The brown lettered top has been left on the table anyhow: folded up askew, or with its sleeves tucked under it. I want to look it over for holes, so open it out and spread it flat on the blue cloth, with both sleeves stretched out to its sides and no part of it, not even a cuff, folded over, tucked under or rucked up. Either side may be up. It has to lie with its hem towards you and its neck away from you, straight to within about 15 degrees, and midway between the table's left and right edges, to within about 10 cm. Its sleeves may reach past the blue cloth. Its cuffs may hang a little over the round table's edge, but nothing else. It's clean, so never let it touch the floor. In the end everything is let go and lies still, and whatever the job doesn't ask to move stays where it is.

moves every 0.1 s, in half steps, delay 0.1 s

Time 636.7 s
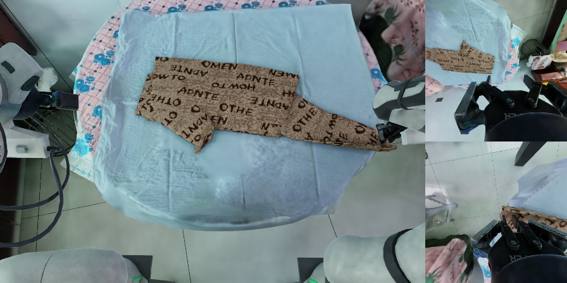C564 R634727360500600496400500493024e595580288 L408636343499587549400498501088e422596193

R494492460
R493488448
R491486442
R489484436
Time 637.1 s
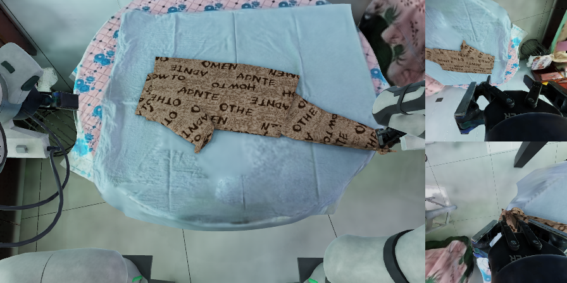C564 R633728355500600495400499494024e595579286 L408636343499587549400498501088e422596193

R489484434
R494484450
R490466462
R487448473
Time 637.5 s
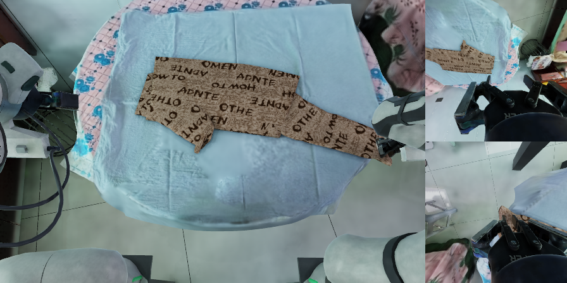C564 R631728347500600495400499496024e593577281 L408636343499587549400498501088e422596193

R485436481502494500500
R481432483
R483446485
R485464489
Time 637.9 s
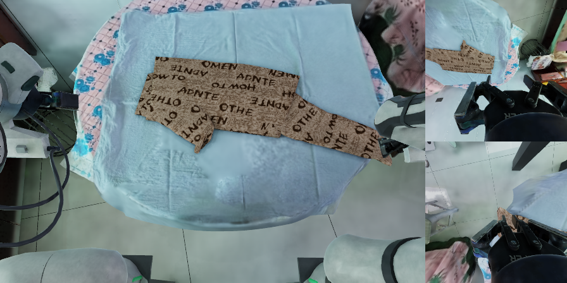C564 R630721345500600497400500496024e590574276 L408636343499587549400498501088e422596193

R488480491498494500500
R488488493498494502500
R490490497498494502500
R490490499
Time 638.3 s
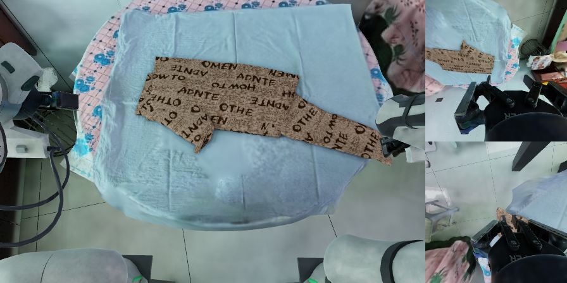C564 R629719344500600497400500496024e588573273 L408636343499587549400498501088e422596193

R492488498
R494490500
R498492500
hold
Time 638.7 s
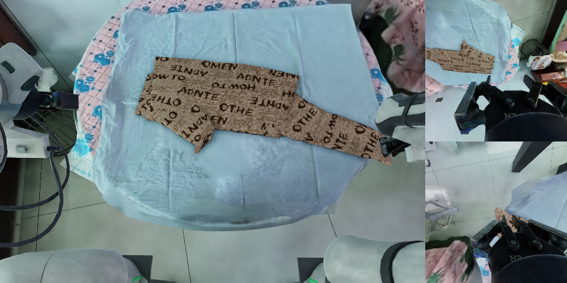C564 R628718344500600496400500494024e587572272 L408636343499587549400498501088e422596193

hold
hold
hold
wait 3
R493502510500498500518 L505508512500506502460
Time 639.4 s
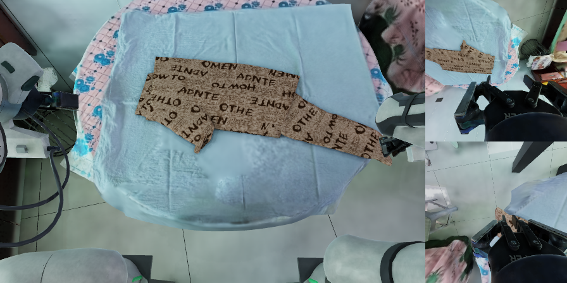C564 R628717344500600496400500493024e587572271 L408636343499587549400498501088e422596193

R485500519500494500518 L509516524498510504460
R470498538500488500517 L516532547496520506460
R459496554500482500505 L525546569496528508473
R457496562500480500500 L530550577494530508488
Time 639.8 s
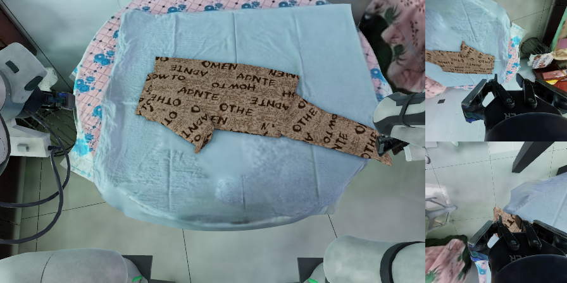C564 R626717345500600496401500489042e586572272 L408637346499587549400496506050e421594195

R457496568500478502500 L530556583493534510500
R457498570500476502500 L530556587493534510500
R458502574500476502500 L526550589493536512500
R456504578498476502500 L525548593493536512500
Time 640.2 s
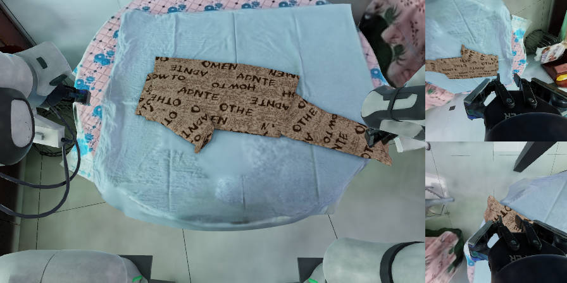C564 R619715353501600498403501478042e585572273 L413646356503588547403492522043e417584206

R454508580498476502500 L525546595493536512500
R454508580498476502500 L523548597493536514500
R454510580498476502500 L523550597493536514500
R454510580498476502500 L523550597495536514500
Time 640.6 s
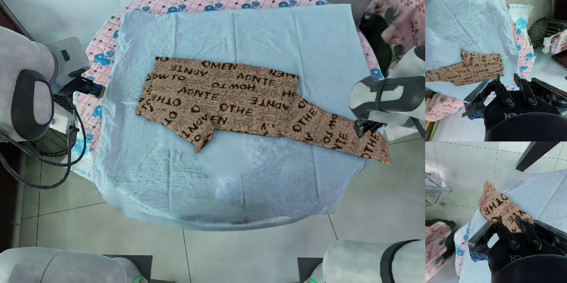C564 R611714362501600498406501466042e584573276 L418654368506590543409488539043e413576222

R454508580498476502500 L523550597495536514500
R454508580498476502500 L525550597495536514500
R454508580498476502500 L527550597495536512500
R454510580498476500500 L527550599495536512500
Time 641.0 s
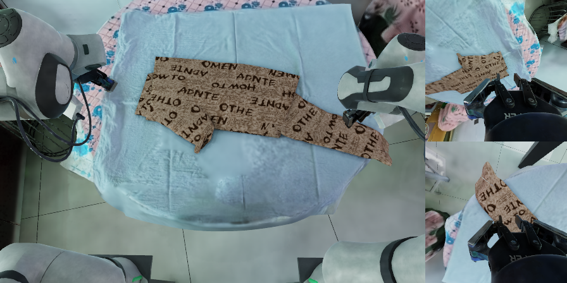C564 R604713371501600499411500454042e584575281 L421662379507591540418483555043e412571240

R454510580498476500500 L529550599495534510500
R454510580496474500500 L531552599495534510500
R456510580496474500500 L531552599495534510500
R458512582498474498500 L531552601495534510500
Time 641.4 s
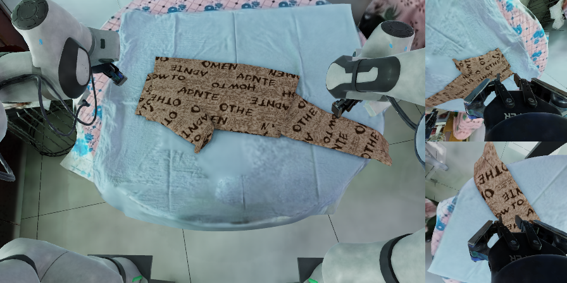C564 R596711380500600499417499444042e583577285 L425670391508593535431480569043e415569257

R460512582498474498500 L529552601495534510500
R460514582498474498500 L529552601497534510500
R458512580498474498500 L529554599495534510500
R458512582498474496500 L529554597495534510500
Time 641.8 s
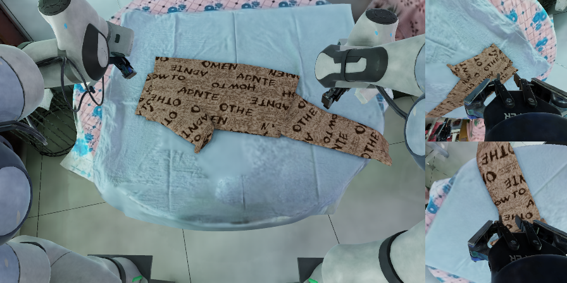C564 R588710389499600500425499434042e583579291 L430677403508594532445478581043e421571274

R458512582498474496500 L531554595495534510500
R458514582498474496500 L533552594493534510500
R458514584498474498500 L535552592493534510500
R460514584500474498500 L535552592492534508500
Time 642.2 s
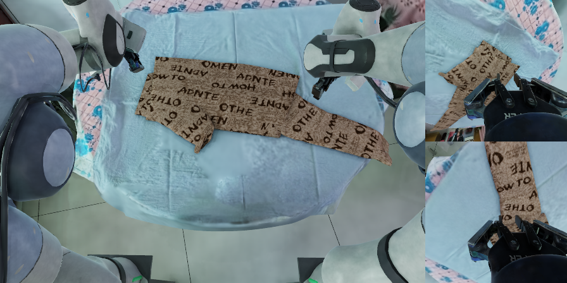C564 R581709398499600500435499424042e582583296 L433685416507596529462476589043e428577289

R460514584500476498500 L533554592492534508500
R460516584500476496500 L529556593490534508500
R458516584498476496500 L529556595490534508500
R456516584498474498500 L529554597492534506500
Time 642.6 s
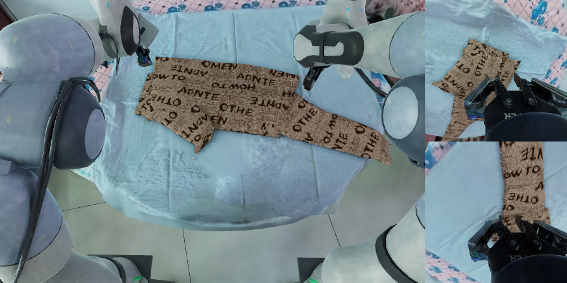C564 R574708407499600500445500417042e581587302 L438693427505597524479477595043e432585302

R456516586498474498500 L529554597492536508500
R458516586500476498500 L529556595492536508500
R462522586500478498500 L525558593492534508500
R464528584500478496500 L523560593493532510500
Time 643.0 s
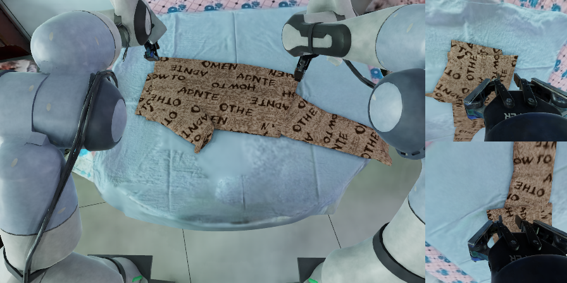C564 R566707416498600500456499410042e580592308 L443701439505598521497480598043e435597314

R468534582500480496500 L518562589495530510500
R478550575500484496500 L510564578496524508500
R489560567500490498500 L503562564496516506500
R499564556 L496554550496512506500
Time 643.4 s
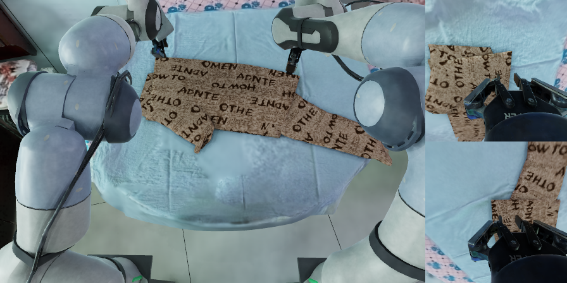C564 R560709424499600500465500406042e578598314 L447711449504598518511482598043e436610324

R504560548 L496544540498508506500
R506552542 L496532534498508504500
R506542538500498496500 L497522526498506504500
R506538534 L495518520498506502500
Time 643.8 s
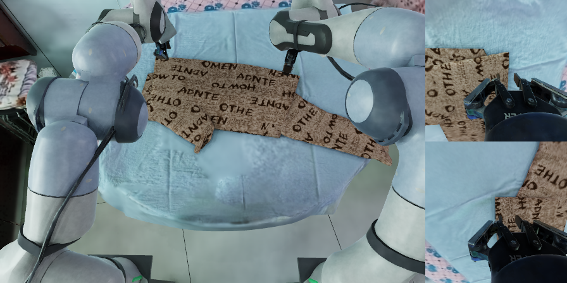C564 R559715428498600500467499406042e578604318 L447718455504598517514482597043e436620328

R507536530 L493516516
R509538528 L493516512
R511540525 L493518510
R511542525 L495518510
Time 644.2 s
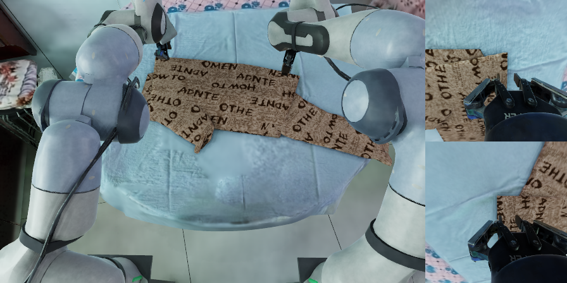C564 R558718430498600500468499405042e578607320 L447721456504598518515482597043e435624330

R511538525 L495514510
R511532523 L494508508
R511526521 L494504506
R513522521 L494500504
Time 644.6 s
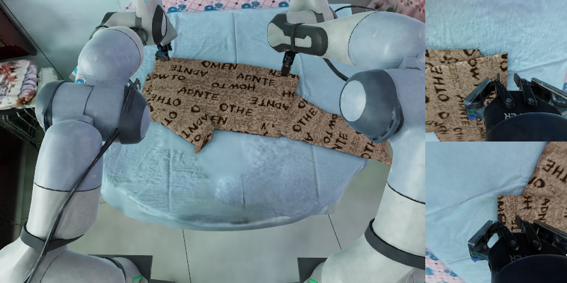C564 R558720430498600499468499405042e578609321 L447723457504598518515482597043e435626331

R513522519 L494500504
R513522519 L494500502
R509522516 L494500504
R505516512 L496502502
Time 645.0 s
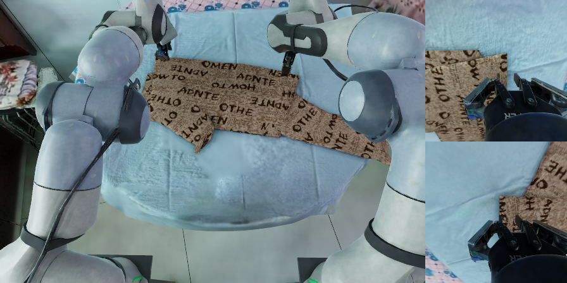C564 R559721432499600500469499405042e578610322 L447722457503599517516483597043e435627331

R502508508
hold
R498494500
R498492496
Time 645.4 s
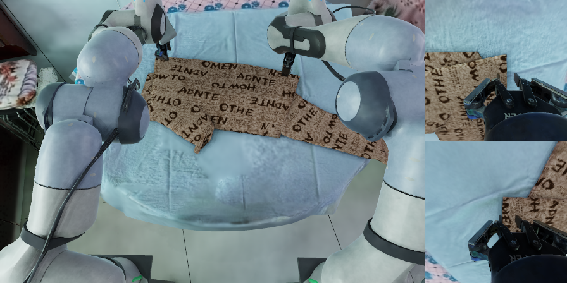C564 R560723433500600500469500405042e578613324 L446723458503599517516483597043e434628331

R498494496
R500496494
R502496494
R502496494
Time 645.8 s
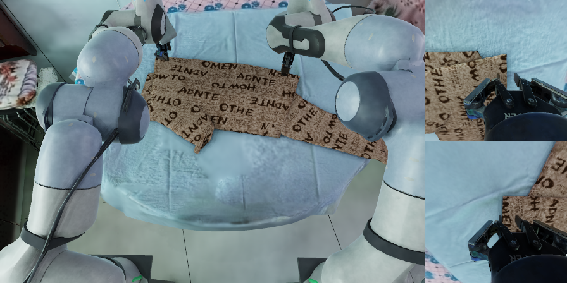C564 R560723434500600500468500405042e578613324 L446723458503599517517483597043e434628331

R502496494
R502496494
R502498494
R502498494
R502500494
R502500494
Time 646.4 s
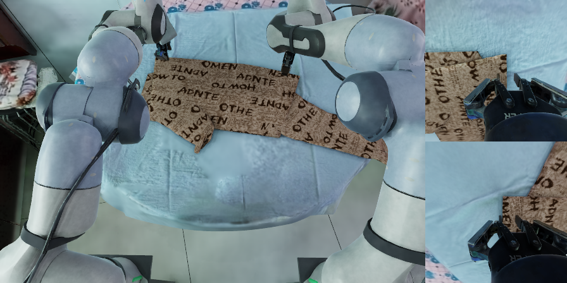C564 R560722434500600500467500405042e578613323 L446723458503599517517483597043e434628331

R502502494
R502500496
hold
hold
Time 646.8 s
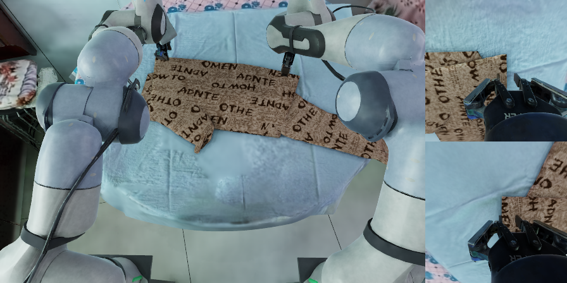C564 R560723433500600499468499405042e578612323 L446723458503599517517483597043e434628331

hold
hold
hold
hold
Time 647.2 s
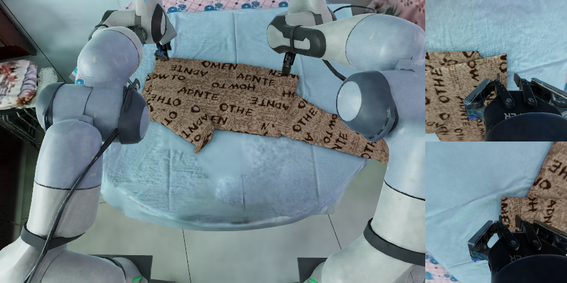C564 R560722433500600499467499405042e578612323 L447723458503599517517483597043e434628331

hold
R496506506 L494504500498498502500
R492510508 L492508500
R493512510 L490510500
R491518512502498500500 L488514503496496502500
R489522517 L488520505
R489524517 L488520509
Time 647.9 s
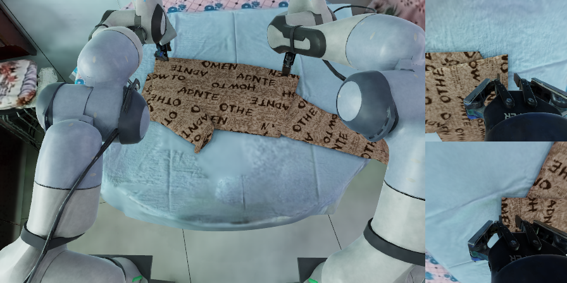C564 R560723432500600499468499405042e578612323 L446723457503599515517485597043e434628331

R489528519 L491524512
R489530519 L493526514
R491528520 L493526514
R491530520 L493528514
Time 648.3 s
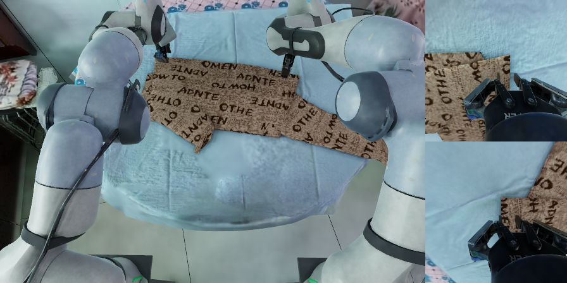C564 R560725432500600499468499405042e578613324 L446725456502599514517486598043e434628332

R491530520 L493528516
R491528520 L493526518
R491528520 L493528518
R493530520 L493528520
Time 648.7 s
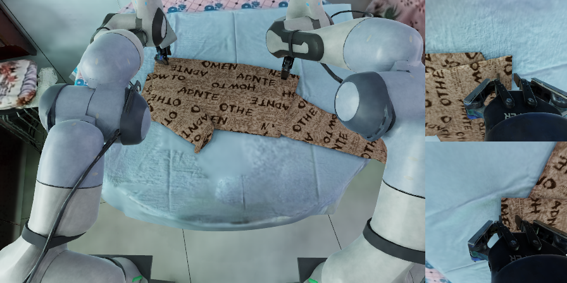C564 R560727432500600499468499405042e578614324 L446728456502599513517487598043e434630332

R493528520 L493526520
R493530522 L495528520
R493530522 L495532520504496500500
R493528522 L495532520504496500500
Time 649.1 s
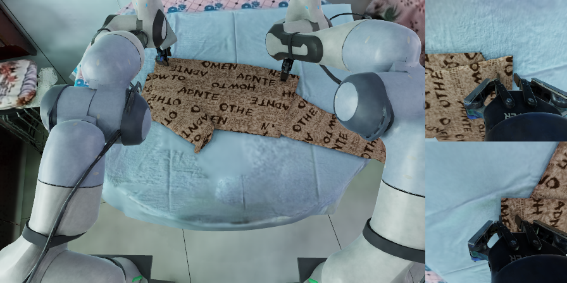C564 R559729432500600499468499405042e578615325 L445729456502599513517487598043e434631332

R495530522 L495536520504496500500
R500500500500500500500 L500500500500500500500
R500500500 L500500500
hold
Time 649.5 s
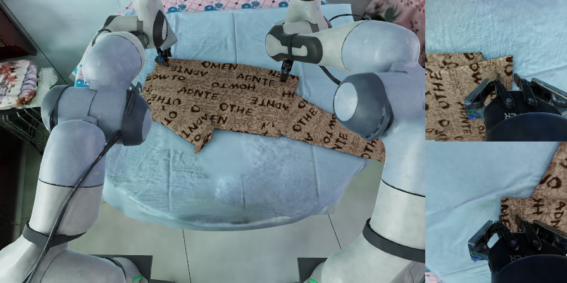C564 R559730432500600499468499405042e578616325 L445730456502599513517487598043e434631332

hold
R500502498500500500460 L500504498500500500460
R500504498500500500460 L500506498500500500460
R500504498500500500460 L500506498500500498460
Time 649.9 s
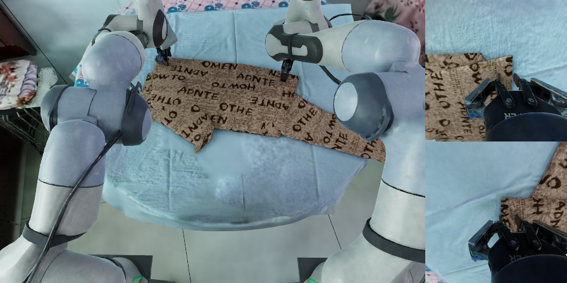C564 R560730432500600499468499405033e578615325 L445729456501599513518487598033e434631332

R498506498500500500475 L502508496498498498476
R498506498500500500490 L502508498498498498491
R498504500500500500491 L502506498500498498491
R496504500500500500491 L502504500500498498491
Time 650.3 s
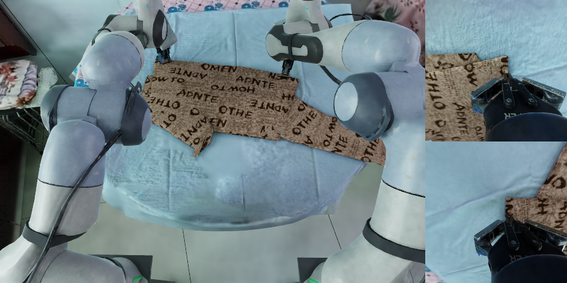C564 R560730432500600499468499405009e578615325 L445729456501599513518487598009e434631332

R496502502500500500491 L502504500
R496502502
R496502502
R496502502
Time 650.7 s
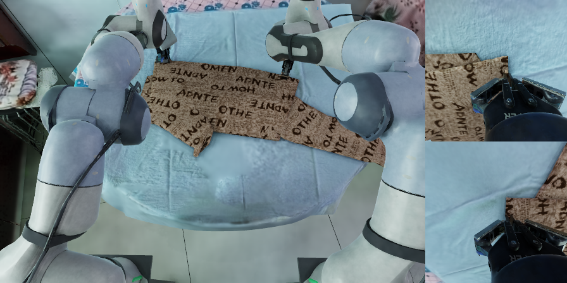C564 R560730432500600499468499405009e578615325 L445730456502599512517487598009e434631332

R496502502
hold
R496502502 L502504502
R496502502 L502506502
R496502502 L502510502
R500500500 L500500500
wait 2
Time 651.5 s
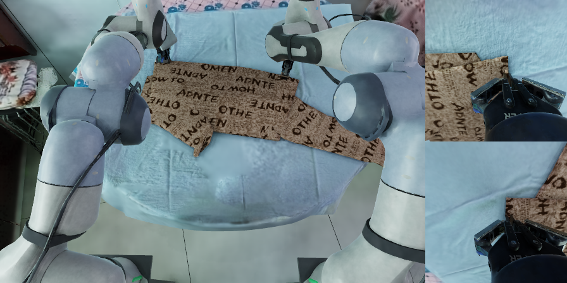C564 R560730432501600499469499405009e578615325 L445730456502599513516487598009e434631332

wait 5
R500494504502500500491 L500492502502500500492
R500486508 L500484504506498500492
R501470522506498498491 L499466510512496497492
R502452534510496498491 L499450516520494495492
R505444560518492495491 L499440526522492495492
R508440580524488493491 L499436530522490495492
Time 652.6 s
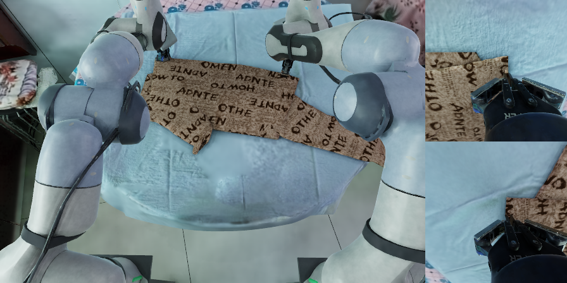C564 R560728434500600502468502405009e577615324 L445728459503598520515480597009e434629332

R508452572520488493491 L501448522516490495492
R510460582522486491491 L503458528514488495492
R513466593525486489491 L504466534514486495492
R513472599527486487491 L506470538514486495492
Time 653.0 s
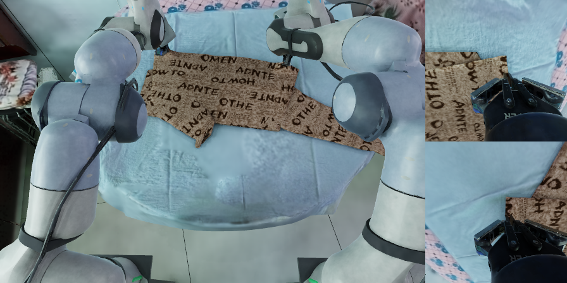C564 R560722442501599511471511405009e577615324 L445721463503596529512471595009e434625331

R513474607531486486491 L506466546516486497492
R514474615535486488491 L507464552518486497492
R511472610533486488491 L507466552518488497492
R512462612536486490491 L509458554520488499492
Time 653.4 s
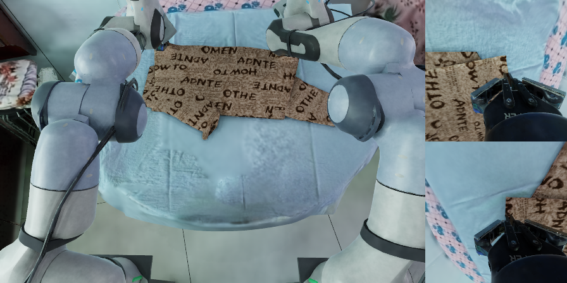C564 R561718454503597526477526406009e576618326 L445717468504593537506463593009e434625331

R512450612538486490491 L509452554520486501492
R508430582530488493491 L508434534514488501492
R506414548520490495491 L506416510506492502492
R504396506508492498491 L505396480498494502492
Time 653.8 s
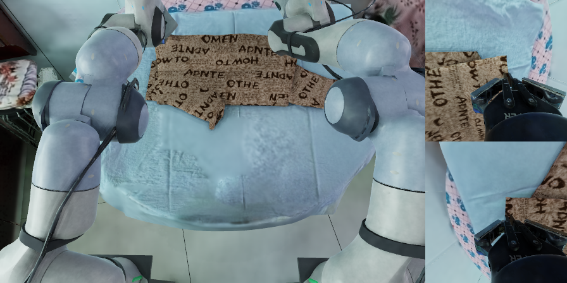C564 R563713465503592540482540410009e576620327 L446711473503589545501455589009e435624330

R501378474502492500491 L504378452492496500492
R499368440496490504491 L500368420486496501492
R496366412490490506491 L497366398482498501492
R494368388484490507491 L496370378480498501492
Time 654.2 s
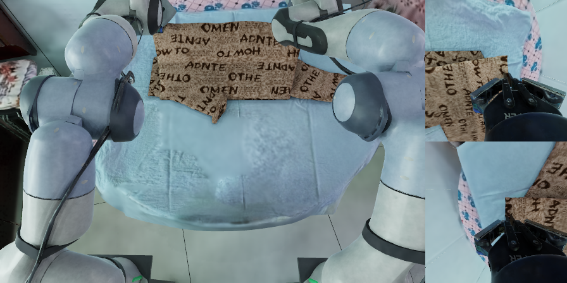C564 R563698465501590544483543411009e578612323 L446695471503589545500455589009e435614326

R494372376482490507491 L495376366478498501492
R491380366480488507491 L495386356476498501492
R491386362480488507491 L495392352476500501492
R491396358478486507491 L494402346474500501492
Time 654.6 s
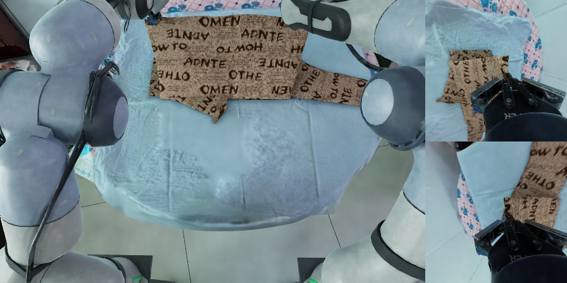C564 R563680450496593537484536408009e581596311 L446677456503593537500463593009e433597314

R491404356478486507491 L494408344474500501492
R491420368480486505491 L493424354478500501492
R492436380484488503491 L493438368480500501492
R491446390486488503491 L494450378482500501492
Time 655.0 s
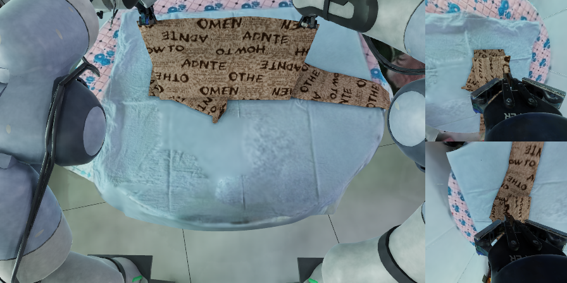C564 R563668432491596527487526404009e581584298 L446664437503596527501473596009e431584301

R492462420490490502491 L493466408486500501492
R492466420490488502491 L496472410486500501492
R492470416490488502491 L495474406486498501492
R491468404488488503491 L495472394486498501492
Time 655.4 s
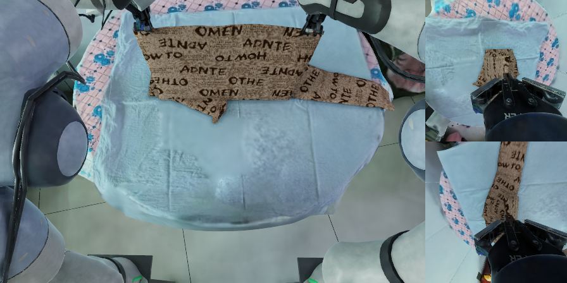C564 R562664420489597521490520403009e580578288 L446660424502598521502479598009e429578292

R492470424490490500491 L496472414490498500492
R492472418490488500491 L495476408488500499492
R492478412490488500491 L495482402488500499492
R493482402488486501491 L497486392486500499492
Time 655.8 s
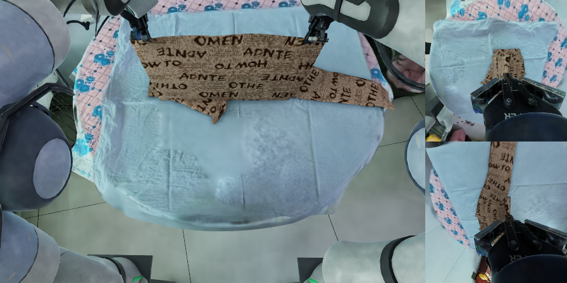C564 R562662409488598516492515401009e578575281 L445659412502599516502484599009e427575284

R494484420492488500491 L498484414490498499492
R494488418492488498491 L500488410490498499492
R494494412492488498491 L499494406490498499492
R495500402490488499491 L499500396488498499492
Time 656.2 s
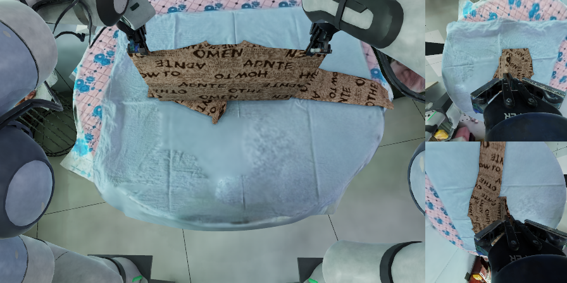C564 R562663398487599510495510401009e575572274 L445660400502599511502489599009e425572277

R496496422492488500491 L500496418490498499492
R496500420492488498491 L502500416492498498492
R496506418492488498491 L502506414490498499492
R496514410490488499491 L501514406490498499492
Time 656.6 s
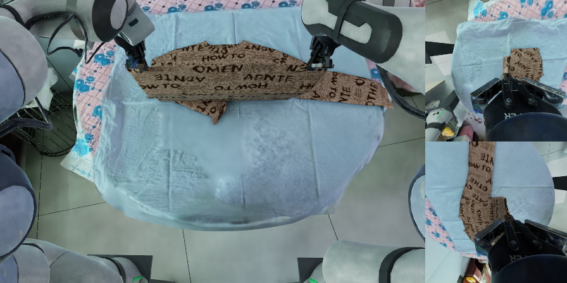C564 R561666387487599505498505400009e573570267 L444663389502600506503494600009e423570270

R496508428494488500491 L502506426492498498492
R497512430494488498491 L502512426492498498492
R497520430494488498491 L502520426492498498492
R494528424492488498491 L502530422492498498492
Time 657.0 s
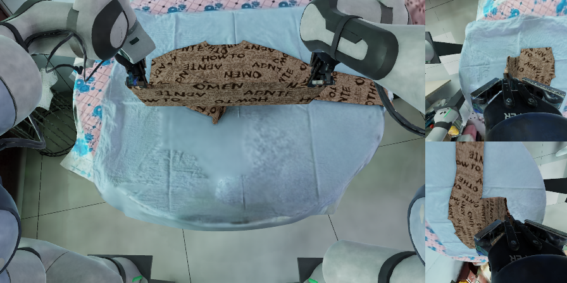C564 R561671377488599500501500400009e571570262 L444668378501600500503500600009e421569264

R495520440494488498491 L501520440
R493524444496488498491 L501524444496498498492
R493530446496488496491 L499530446496498498492
R495540442496488496491 L501542440494498498492
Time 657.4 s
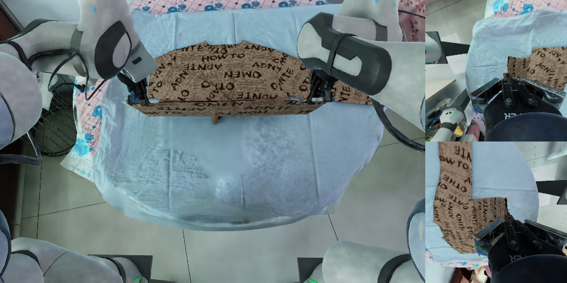C564 R561678367489599494503494400009e570569259 L444676368500600495504505600009e420569261

R496528456498488498491 L502528456
R496532458498488496491 L502534458496498498492
R498536460498488496491 L502538458496498496492
R498546454498488494491 L504548452496496496492
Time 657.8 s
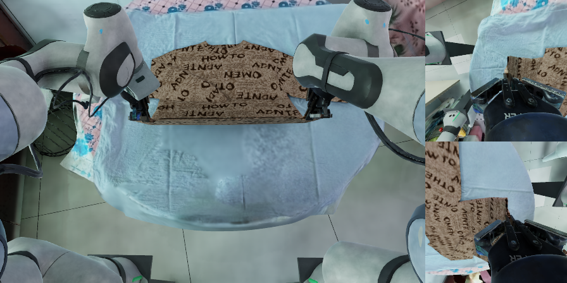C564 R561687359490599489505490401009e569569258 L444684360499600490504510599009e420569259

R498534466500488496491 L504536464498496496492
R500538466500488494491 L504540464496496496492
R500544468498488494491 L506544464496496496492
R502554464498488492491 L506556460494496496492
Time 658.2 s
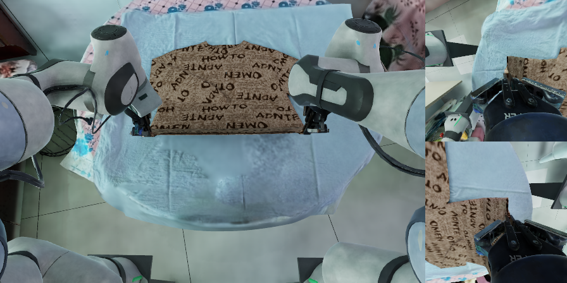C564 R561695352491599486507487401009e569569258 L444693353499599488505513599009e420569259

R503540476498488494491 L507542472496496496492
R503546476500488492491 L508548470496494496492
R505550476500488492491 L508554470496494494492
R505558474500488490491 L510562467496494494492
